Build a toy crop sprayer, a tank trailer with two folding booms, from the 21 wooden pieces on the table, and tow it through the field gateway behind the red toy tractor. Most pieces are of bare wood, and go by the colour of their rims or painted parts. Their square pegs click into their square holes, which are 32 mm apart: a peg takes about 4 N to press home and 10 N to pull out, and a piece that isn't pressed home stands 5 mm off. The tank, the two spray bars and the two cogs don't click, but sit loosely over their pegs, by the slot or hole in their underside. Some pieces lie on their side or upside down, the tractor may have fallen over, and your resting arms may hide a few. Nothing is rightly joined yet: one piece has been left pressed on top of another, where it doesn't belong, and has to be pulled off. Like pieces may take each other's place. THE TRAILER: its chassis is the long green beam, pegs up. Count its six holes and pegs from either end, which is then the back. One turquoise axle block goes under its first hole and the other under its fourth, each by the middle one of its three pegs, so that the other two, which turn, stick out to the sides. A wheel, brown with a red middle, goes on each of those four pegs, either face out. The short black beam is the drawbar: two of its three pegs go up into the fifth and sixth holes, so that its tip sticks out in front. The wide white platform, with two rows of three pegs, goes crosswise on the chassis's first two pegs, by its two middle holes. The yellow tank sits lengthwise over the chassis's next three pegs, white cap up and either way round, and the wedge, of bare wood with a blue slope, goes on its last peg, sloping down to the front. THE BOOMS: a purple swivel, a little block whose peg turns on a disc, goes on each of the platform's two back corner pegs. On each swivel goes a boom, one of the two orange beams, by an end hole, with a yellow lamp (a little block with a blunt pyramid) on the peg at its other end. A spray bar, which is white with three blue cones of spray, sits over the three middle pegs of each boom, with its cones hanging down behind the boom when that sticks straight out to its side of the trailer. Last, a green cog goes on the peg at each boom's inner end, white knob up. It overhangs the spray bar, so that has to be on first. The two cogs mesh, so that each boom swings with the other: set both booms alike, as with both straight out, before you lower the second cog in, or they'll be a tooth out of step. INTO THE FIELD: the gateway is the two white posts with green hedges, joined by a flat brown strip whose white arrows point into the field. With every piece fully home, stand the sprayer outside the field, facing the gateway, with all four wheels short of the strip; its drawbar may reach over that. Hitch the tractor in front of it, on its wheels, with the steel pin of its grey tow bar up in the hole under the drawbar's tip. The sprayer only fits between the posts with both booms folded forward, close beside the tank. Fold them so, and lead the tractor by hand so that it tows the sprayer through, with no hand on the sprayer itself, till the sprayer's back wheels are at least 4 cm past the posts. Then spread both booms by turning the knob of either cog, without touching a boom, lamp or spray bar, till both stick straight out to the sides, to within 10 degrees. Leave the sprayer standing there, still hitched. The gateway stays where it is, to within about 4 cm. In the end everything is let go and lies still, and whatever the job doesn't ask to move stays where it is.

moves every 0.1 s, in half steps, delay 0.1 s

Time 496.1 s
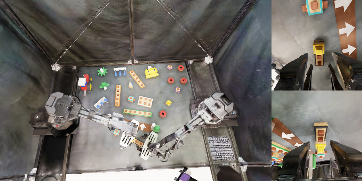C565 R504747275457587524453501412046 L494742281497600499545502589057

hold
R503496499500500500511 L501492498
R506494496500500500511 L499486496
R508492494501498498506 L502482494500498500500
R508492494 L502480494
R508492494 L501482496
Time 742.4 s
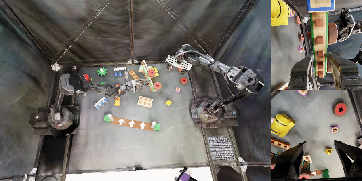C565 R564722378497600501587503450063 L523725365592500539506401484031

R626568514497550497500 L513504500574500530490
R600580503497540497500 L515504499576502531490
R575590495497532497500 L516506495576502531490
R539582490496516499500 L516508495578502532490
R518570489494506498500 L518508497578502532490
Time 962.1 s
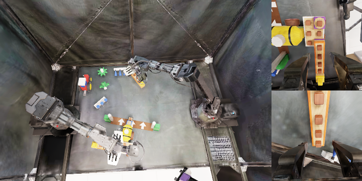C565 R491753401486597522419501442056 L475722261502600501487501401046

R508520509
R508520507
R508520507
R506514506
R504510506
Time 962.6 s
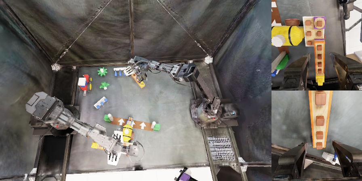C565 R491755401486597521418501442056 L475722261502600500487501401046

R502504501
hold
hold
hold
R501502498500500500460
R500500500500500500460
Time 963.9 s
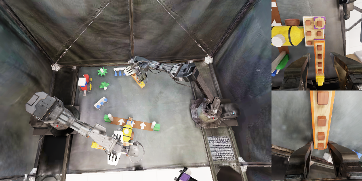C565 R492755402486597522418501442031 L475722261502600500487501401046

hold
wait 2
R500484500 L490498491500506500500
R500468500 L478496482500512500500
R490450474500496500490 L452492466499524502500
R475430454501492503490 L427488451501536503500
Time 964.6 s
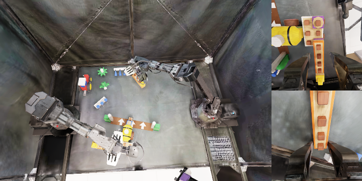C565 R493755401488597521418502443031 L474721260502600500483501401046

R456416414501484504490 L401486441501548503500
R441414378501478504490 L388486438501554503500
R443416358503476505490 L379486446502558501500
R448418351503476505490 L374488453501558503500
R462424351501476504490 L383492466501554503500
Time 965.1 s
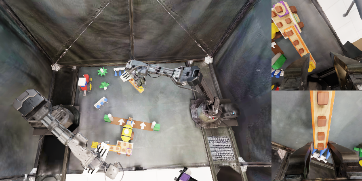C565 R485742381486597519426502433031 L453717248503600499448501415046

R473428350499478502490 L392496476501550503500
R485430352501478503490 L420500487502538501500
R492430348501476503490 L439502493502528501500
R499432346499476502490 L466506500501514503500
R505434348499476502490 L482508503503506503500
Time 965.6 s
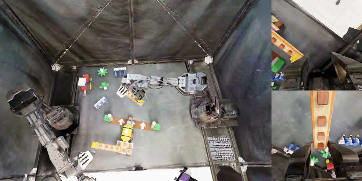C565 R481728349482597517439502421031 L435715243503600498424501435046

R499446346499476502490 L491510503
R494458344499476502490 L492510504
R487466338499476504490 L493510502
R483466337499476504490 L493508502
R488474336499474504490 L493510502
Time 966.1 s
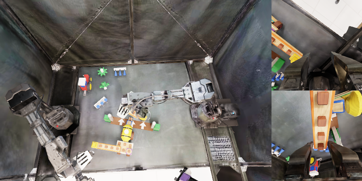C565 R481719316479597513454502411031 L434715243502600498423501436046

R496482337499476502490 L496506501
R507484336499476502490 L496506499
R515486337500476500490 L498504499
R525488340499476502490 L500504500
R533490340497476501490
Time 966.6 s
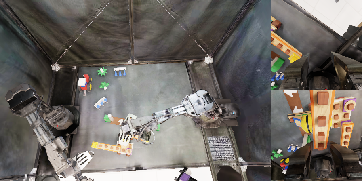C565 R483715282477597509471502404031 L434715243502600499423501436047

R528522375499482502490
R523554409500486500490
R511558453500494500490
R506552483
R504540495
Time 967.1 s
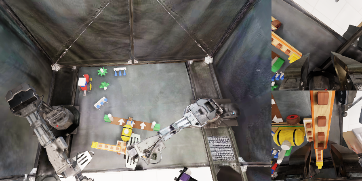C565 R488721260475597506482501402031 L434716243501600500423501436047

R503532499
R503520499
R501506496
hold
R499496496
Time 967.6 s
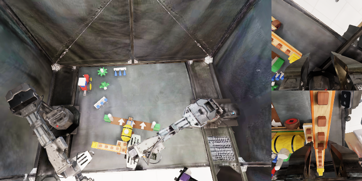C565 R489727261476597507481502402031 L434716243501600500423501436047

R499498496
R499496497
R499496496
R499496497
R499496497
hold
R499496497
hold
R498496499
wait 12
R503508499
R504512499
R506516500
R508516502
R506510502
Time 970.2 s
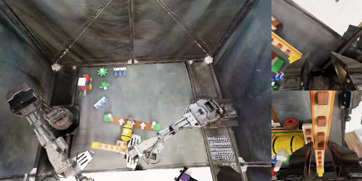C565 R488728260475597506481501402031 L434716243501600500423501436047

R506508502
R506504500
R507504498
R506504500
R506504500
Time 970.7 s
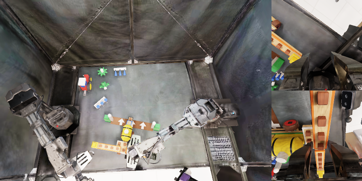C565 R489730261475597506481501402031 L434716243501600500423501436047

R504504499
hold
R502502501
hold
R500504500
R500504500
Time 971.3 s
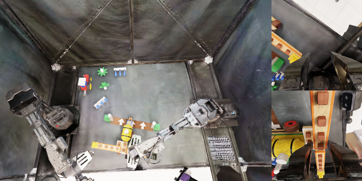C565 R489730261476597506481502402031 L434716243501600500423501436047

R497502501
R500504500
R497508501
R499512502
R499508502
R499508502
R500504500
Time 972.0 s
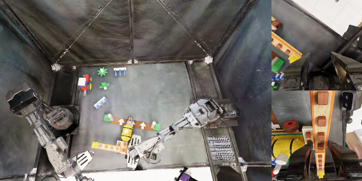C565 R489731261475597506481501402031 L434716243501600500423501436047

R499506502
R500504500
R500506500
R500504500
R501504498
R500504500
R499506502
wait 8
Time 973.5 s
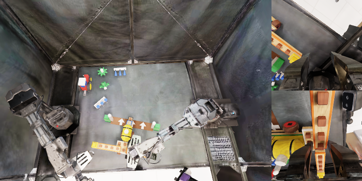C565 R489731261475597506481502402031 L434716243501600500423501436047

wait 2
R503504499
R502510501
R504516501501500498490
R508520502
R510526503502500494490
R512530502502500492490
R511526504502500492490
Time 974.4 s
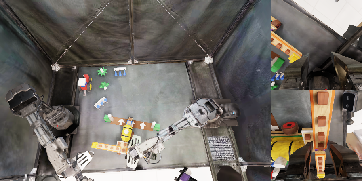C565 R489733260475597506481501402031 L434716243501600500423501436047

R509524505502502494490
R511526504502500492490
R510524503502500494490
R510522503502500494490
R504508501501500498490
R499494502500500500490
R497494501
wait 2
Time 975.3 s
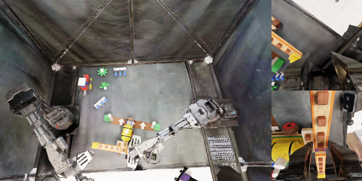C565 R489733260476597506481501402031 L434716243501600500423501436047

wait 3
R499500502500500500517
R500498500499500502517
R500498500499500502515
R500498500
hold
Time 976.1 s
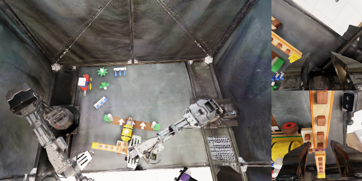C565 R489733260475597506481501402046 L434716243501600500423501436047

hold
hold
R502492501
R500484500
R498486499
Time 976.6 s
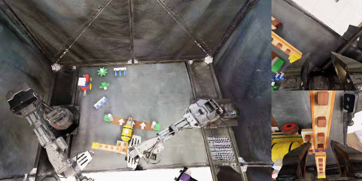C565 R489734261476597506481502402047 L434716243501600500423501436047

R498488499
R496484499
R494486498
R494486498
R494486498
R496488499
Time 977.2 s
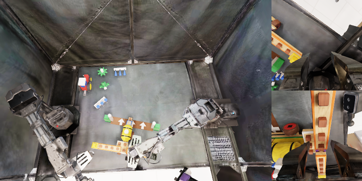C565 R490733261476597507481502402047 L434716243501600500423501436047

R500494500
R498494499
hold
hold
hold
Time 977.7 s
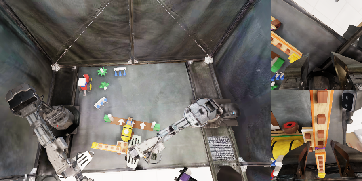C565 R489732260475597506481501402047 L434716243501600500423501436047

hold
R502492501 L503492509500500500476
R506482500 L508482520501500498476
R511466497 L526486555501504498486
R514450496 L542492589501506498500
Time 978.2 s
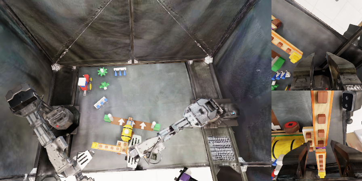C565 R490730261476597506480502402047 L434715245501600500422501437024

R515450492 L545504626503506499500
R513456492 L539514645504506499500
R511474493 L527516652504508501500
R506488494 L520520652504508501500
R504496493 L525522649505504504500
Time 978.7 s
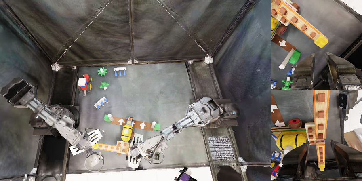C565 R491722261475597507480502402047 L443716272502600502418503443023

R503496497 L534522648505502504500
R504498495 L534522648504500506500
R504500493 L532522647504498506500
R502500492 L523524650504498508500
R504500495 L515526650501498509500
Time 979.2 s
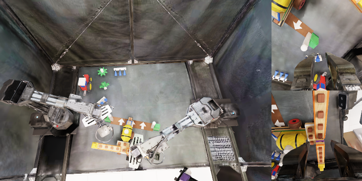C565 R492722260475597506480502402047 L452719305501600505416503446023

L523522648502504507500
L535516646503508505500
L540514643501512503500
L537516645501512503500
L530518648501514503500
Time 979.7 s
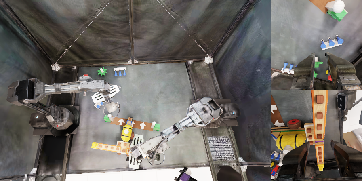C565 R492722260475597506481501402047 L458723337497600507412501452023

L523520648501516503500
L528518648504520501500
L534514648506524500500
L539512647507528498500
L539512647509530499500
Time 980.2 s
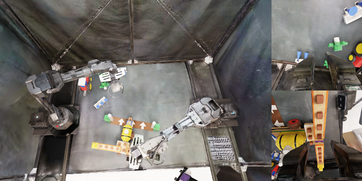C565 R492722260475597506481501402047 L465727370497599511405501468023

L528514641509530499500
L519516635509528499500
L510520600506520500500
L502520570506512500500
L501520536504506499500
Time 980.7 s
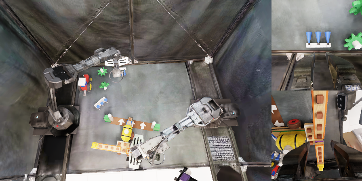C565 R492722260475597506481501402047 L469732398500599517401501489023

L501520517
L499510508
L497504503
L496500501
L494500500
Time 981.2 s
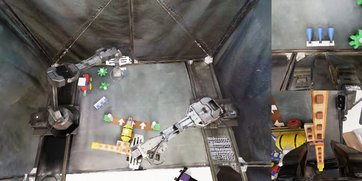C565 R492722260475597506481501402047 L471735401501598518400502491023

L494498500
L493498502
L494498500
L496498499
L496498499
L499496497
L499496497
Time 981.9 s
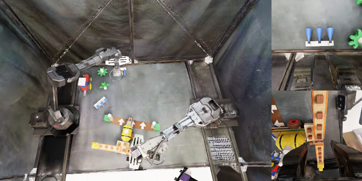C565 R492722260475597506481501402047 L470736401500598518400502491023

L500494500
L500494500
L499496502
L502494501
L500494500
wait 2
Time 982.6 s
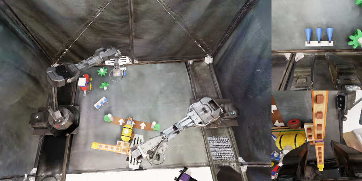C565 R492722260475597506481501402047 L470735401500598518400502491023

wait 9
L501512504
L503522505
L499542508
L497562510
L497566510
L498562508
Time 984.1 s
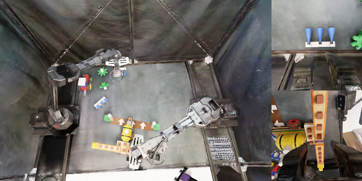C565 R492722260475597506481501402047 L470740403502598519400503491023

L499554504
L499548502
L498538499
L496528501
L497522497
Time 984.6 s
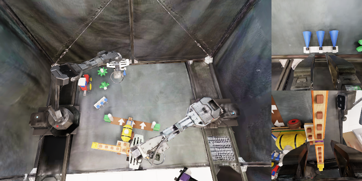C565 R492722260475597506481501402047 L470746404502598519400503492023

L497520497
L497518497
L497514497
L499510497
hold
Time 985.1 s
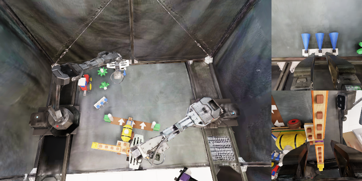C565 R492722260475597506481501402047 L470748404501598518400502491023

hold
hold
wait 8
L502500501498500499477
L500502500498500499477
L499498502500500500490
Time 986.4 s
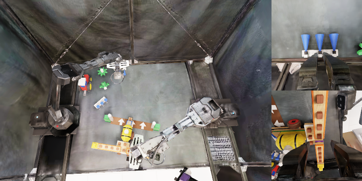C565 R492722260475597506481501402047 L470749404500598518400502491009

L501498503500500500493
L501498503500500500493
L499498502500500500493
L501496503
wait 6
L500488500
L502472501
L507462483
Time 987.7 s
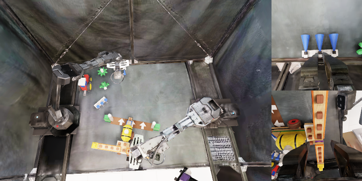C565 R492722260475597506481501402047 L470748404500598517400501491007

L514452469
L528454427
L540464389
L540478357
L532486350500506500493
